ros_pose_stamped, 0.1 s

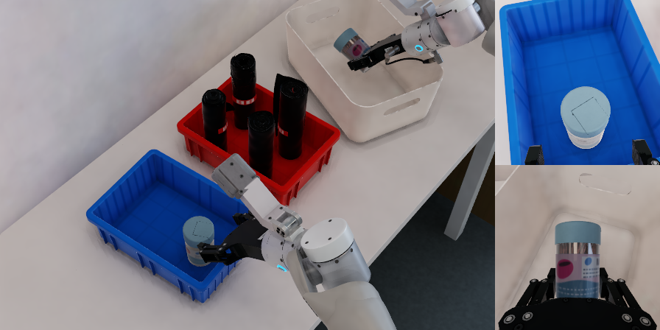R 706 -249 72, 67 0 -74, -3 -100 -2, 44. L 599 255 132, 78 -4 -63, -5 -100 0, 66. Camera 161 683 1048, 42 -47 -78, -74 -67 0
right_pose: {position: {x: 0.7055, y: -0.2489, z: 0.0719}, orientation: {x: -0.932, y: 0.020, z: -0.361, w: 0.005}}
right_gripper: {position: 0.0444}
left_pose: {position: {x: 0.5995, y: 0.2548, z: 0.1316}, orientation: {x: 0.902, y: -0.020, z: 0.432, w: 0.012}}
left_gripper: {position: 0.0657}

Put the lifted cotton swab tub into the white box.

right_pose: {position: {x: 0.7091, y: -0.2484, z: 0.0612}, orientation: {x: -0.937, y: 0.026, z: -0.347, w: -0.002}}
right_gripper: {position: 0.0000}
left_pose: {position: {x: 0.5985, y: 0.2547, z: 0.1296}, orientation: {x: 0.902, y: -0.020, z: 0.431, w: 0.011}}
left_gripper: {position: 0.0664}
